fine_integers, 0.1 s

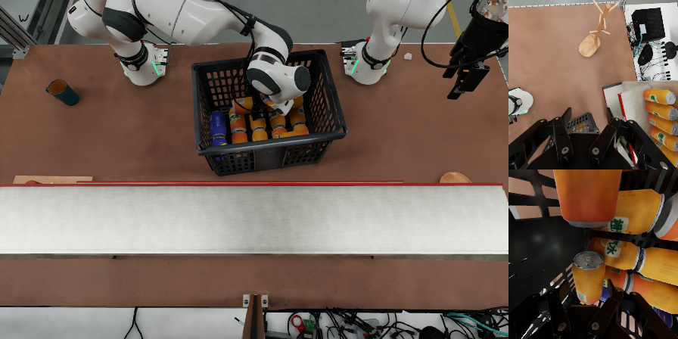R 247 -29 132, -30 -48 -82, 90 15 -42, 83. L 430 488 483, 24 7 -97, 95 -24 22, 77. Camera 830 11 1019, -32 -1 -95, 0 100 -1
24658,-2896,13178,18013,23399,-9111,8272,42950,48778,48304,23810,18696,3577,7705

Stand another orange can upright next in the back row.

23655,-3512,11555,18329,23040,-9046,8239,42919,48788,48286,23809,18693,3580,7701
